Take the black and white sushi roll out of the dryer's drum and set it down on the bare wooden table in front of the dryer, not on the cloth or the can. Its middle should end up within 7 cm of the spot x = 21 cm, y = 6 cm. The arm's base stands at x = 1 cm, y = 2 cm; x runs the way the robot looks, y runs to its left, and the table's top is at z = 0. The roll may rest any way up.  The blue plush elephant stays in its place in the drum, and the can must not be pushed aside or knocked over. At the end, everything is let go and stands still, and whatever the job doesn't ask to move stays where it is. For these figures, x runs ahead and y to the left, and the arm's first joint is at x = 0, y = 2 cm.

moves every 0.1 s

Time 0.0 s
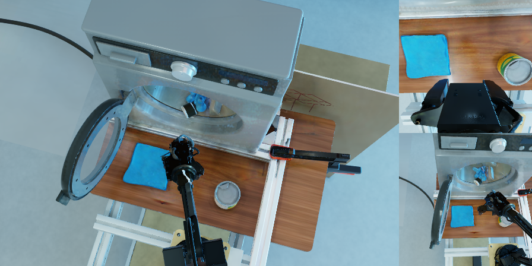C573 R497780309499600497404500528050

R495497508504508500500
R490492519508516500500
R487491527511520499500
R485490532513523499500
R486490534514524499500
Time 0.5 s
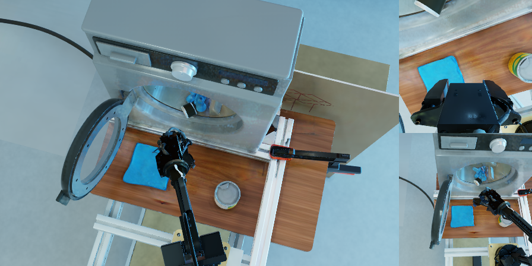C573 R493778319503599513420495559050

R487490534513523499500
R492491535513523499500
R495493536514524500500
R501496529511519500500
R504498522508514500500
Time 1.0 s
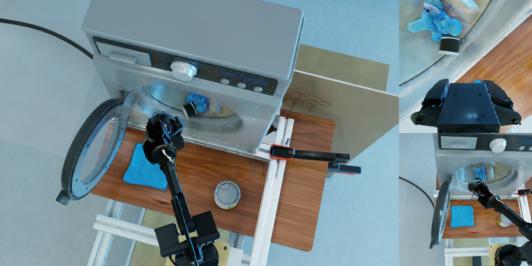C573 R492776334514594530448481583050

R503498512504508500500
R501498506502503500500
R500496504
R500497503
R500497503
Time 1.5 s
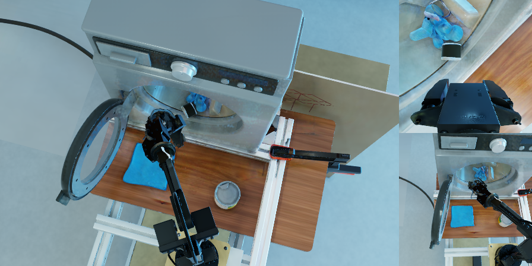C573 R492776336516594532451480585050

R500497503
R500497503
hold
hold
hold
R503502511
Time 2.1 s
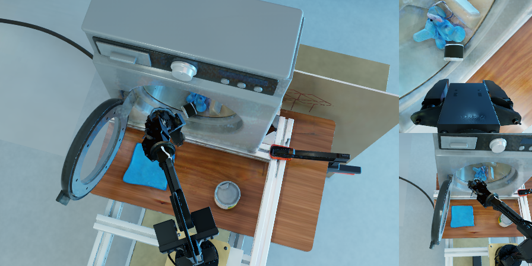C573 R492775337516593532452479585050

R507503522
R514509524
R521514522499500501500
R519516516
R515515511
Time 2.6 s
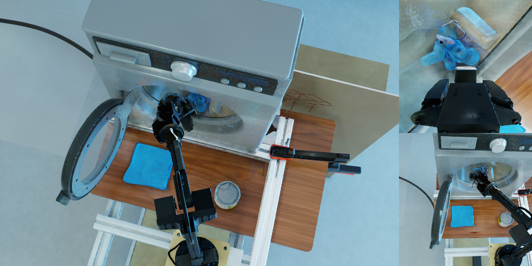C573 R498780348516593533452478585050

R509511507
R506507504
R503503502500500500460
R501501501500500500460
R501500500500500500464
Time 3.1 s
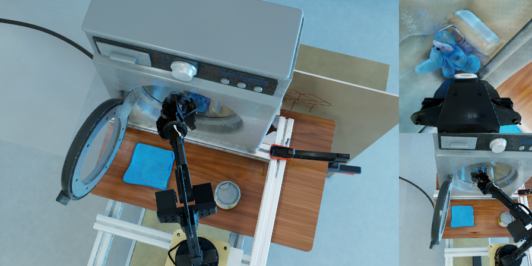C573 R499783349516593532452479585033

R501499500500499500468
R501500500500499500469
R501500500500500500469
R498493496
R495486491
R489482484
R486481479
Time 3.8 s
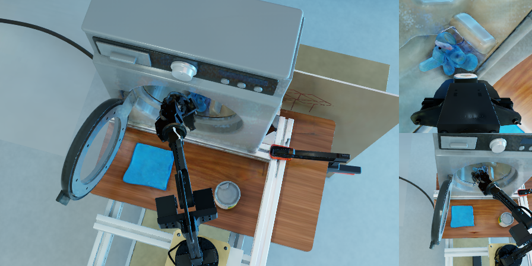C573 R498778347516593533452478585032

R488488485
R494495493
R498499496
R499500496
R500500497
R499499497
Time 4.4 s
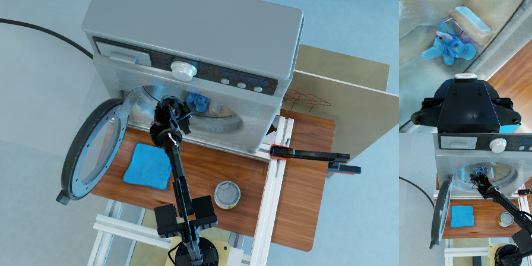C573 R496777344516593533452478585032

R499499498
hold
hold
hold
R506500484497505501490
R511500469495511501490
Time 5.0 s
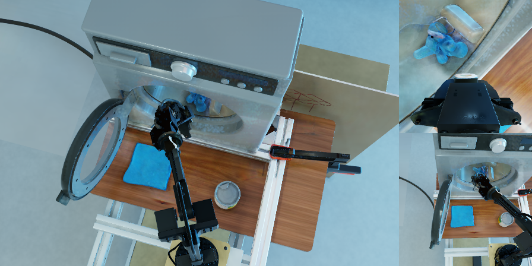C573 R497777340517594529456481588032

R517503456494516500490
R521507449494518500490
R521520450493519500490
R519529455493519500490
R515543467492519500490
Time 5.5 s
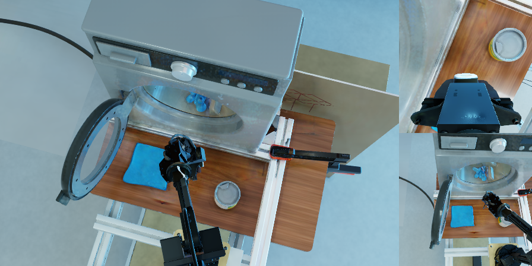C573 R505786315523597511488492599032

R511552479492519500490
R507550488492515500490
R505546492492511499490
R503532497496506500490
R502522497
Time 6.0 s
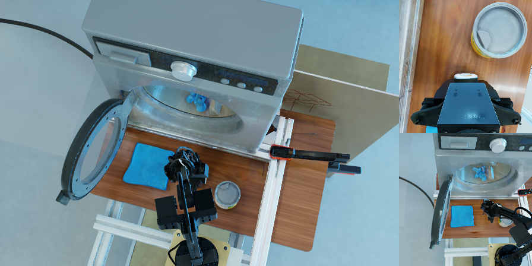C573 R507805311524597498508500600032

R502512499
R502508499
R502505500500500500520
R502504501500500500520
R502503500500500500516
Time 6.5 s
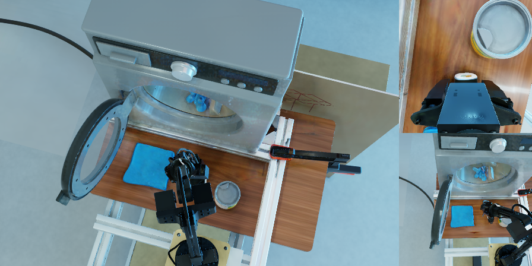C573 R507808311524597498508500600048

R502502500
R502502501
R501502501
hold
hold
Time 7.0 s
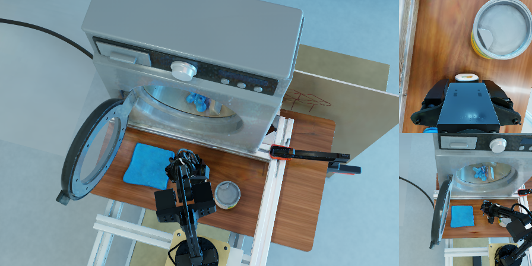C573 R507808311524597498508500600049

R500484501500499500500
R500467501500497500500
R491454501501493500500
R482449502503489501500
R473463503503488501500
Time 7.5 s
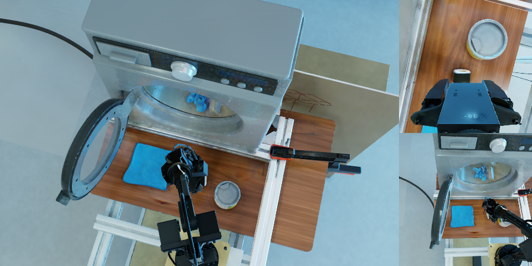C573 R507794309526596496502504600049

R467478502503490501500
R477490500501494501500
R489496500
R496497500
R497497500
R497497500
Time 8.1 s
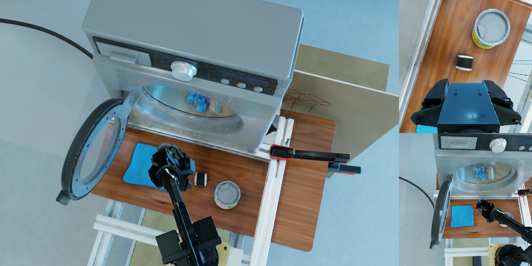C573 R499789309526597500492502600049

R497497500
R497498500
R498499500
hold
hold
